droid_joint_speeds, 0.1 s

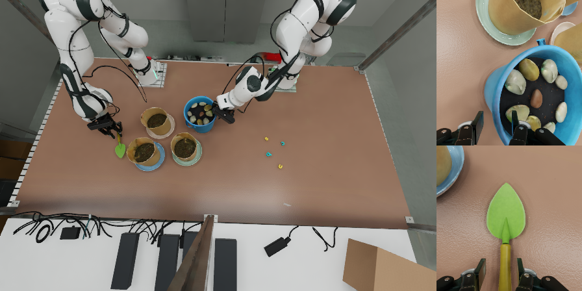R joints -2 18 -9 -140 100 165 -126, 494 -645 38, 45 14 -88, 31 -95 1, 44. L joints -23 16 -24 -120 -28 148 -2, 403 16 190, -5 -44 -89, -37 -82 43, 41. Camera 875 27 1047, -31 0 -95, -3 100 1

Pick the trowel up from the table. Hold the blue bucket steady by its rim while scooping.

[0.00, 0.07, 0.00, 0.04, 0.10, -0.02, -0.10, 0.50, -0.01, 0.03, 0.00, 0.00, 0.00, 0.03, 0.00, 0.54]
